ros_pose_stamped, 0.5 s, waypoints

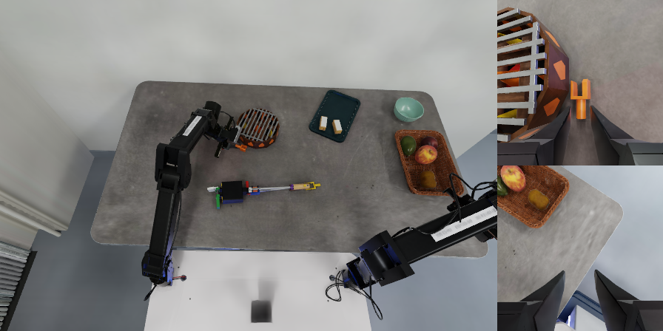R 115 -537 276, 24 -35 -91, -84 -55 -1, 33. L 508 86 27, 9 -57 -82, -87 35 -34, 20. Camera -126 47 979, 49 -1 -87, 1 -100 2
right_pose: {position: {x: 0.1154, y: -0.5374, z: 0.2759}, orientation: {x: 0.858, y: -0.466, z: 0.193, w: 0.100}}
right_gripper: {position: 0.0334}
left_pose: {position: {x: 0.5080, y: 0.0864, z: 0.0265}, orientation: {x: 0.496, y: -0.814, z: 0.279, w: 0.114}}
left_gripper: {position: 0.0200}

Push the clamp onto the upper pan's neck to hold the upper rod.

right_pose: {position: {x: 0.1152, y: -0.5374, z: 0.2760}, orientation: {x: 0.858, y: -0.466, z: 0.192, w: 0.100}}
right_gripper: {position: 0.0342}
left_pose: {position: {x: 0.5087, y: 0.0828, z: 0.0183}, orientation: {x: 0.499, y: -0.812, z: 0.282, w: 0.109}}
left_gripper: {position: 0.0182}
